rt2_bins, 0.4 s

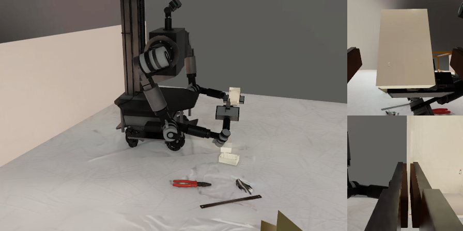R 467 9 315, 1 91 41, 100 0 -2, 2. L 500 88 322, -1 -89 46, -100 1 0, 74. Base. Camera 486 -2042 947, -17 92 -34, 98 18 0

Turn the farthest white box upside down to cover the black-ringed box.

0 127 132 132 138 125 130 255 128 128 128 128 128 128 0 128 128 128
